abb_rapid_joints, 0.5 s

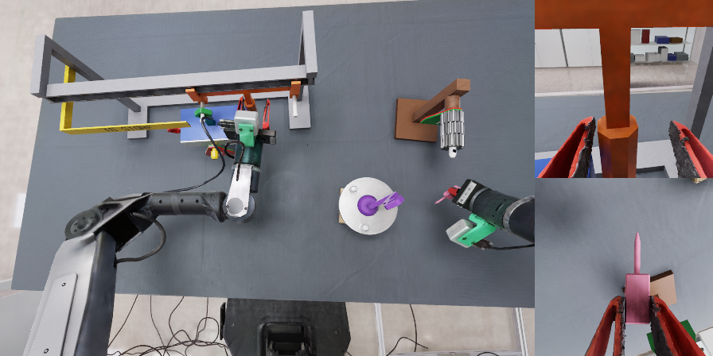R joints 28 99 -39 -31 -71 -87, 348 -381 158, 35 4 -93, 42 88 20, 15. L joints -8 159 -68 122 84 -88, 548 52 196, 99 -13 -6, -13 -99 -3, 50. Camera 304 -8 717, 15 7 -99, -2 -100 -7
T_ROB_R: MoveAbsJ [27.9,99.1,-39.0,-31.1,-71.2,-86.6], vmax, fine, tool0;
T_ROB_R: g_MoveTo 15.2;
T_ROB_L: MoveAbsJ [-7.6,158.8,-68.2,121.9,83.5,-88.1], vmax, fine, tool0;
T_ROB_L: g_MoveTo 50.5;

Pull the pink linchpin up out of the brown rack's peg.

T_ROB_R: MoveAbsJ [15.4,100.7,-57.3,-2.4,-55.9,-80.6], vmax, fine, tool0;
T_ROB_R: g_MoveTo 0.0;
T_ROB_L: g_MoveTo 50.7;
